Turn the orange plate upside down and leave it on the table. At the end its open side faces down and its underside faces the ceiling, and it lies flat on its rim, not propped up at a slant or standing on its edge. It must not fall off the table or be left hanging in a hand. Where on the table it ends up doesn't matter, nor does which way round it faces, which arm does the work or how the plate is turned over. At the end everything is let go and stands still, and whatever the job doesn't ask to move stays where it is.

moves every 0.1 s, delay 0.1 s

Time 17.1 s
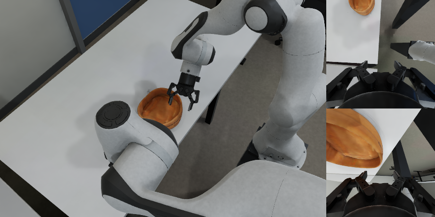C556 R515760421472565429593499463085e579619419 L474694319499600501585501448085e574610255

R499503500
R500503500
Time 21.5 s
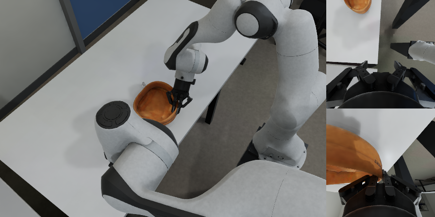C556 R512770425481581444594498465011e573622416 L474694319499600501585501448085e574610255

R517476508524496484490
R517477509524497485490
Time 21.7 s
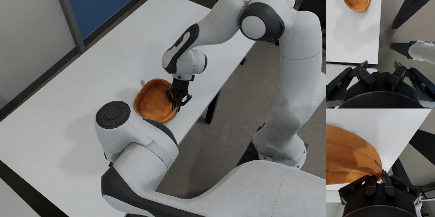C556 R513767426489588454594494467011e574618410 L474694319499600501585501448085e574610255

R517478511523497486490
R518479512523497486490
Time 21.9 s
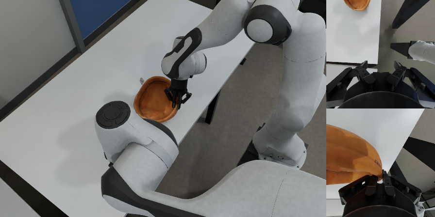C556 R514765428496594465594492468011e575615405 L474694319499600501585501448085e574610255

R518480514524497486490
R517480515524497486490
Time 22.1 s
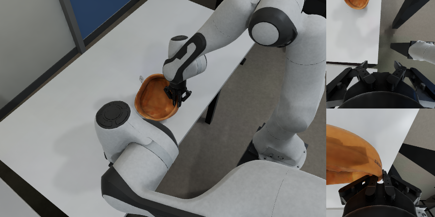C556 R515762430504597476594488468011e576613401 L474694319499600501585501448085e574610255

R515481515524497487490
R514482515523497487490
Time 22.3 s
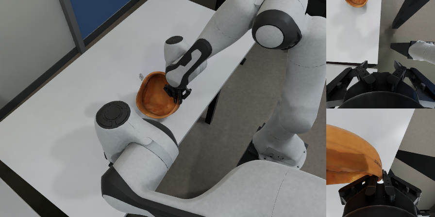C556 R516760433512599489594485469011e576612398 L474694319499600501585501448085e574610255

R515484515523497487490
R516486516523497487490
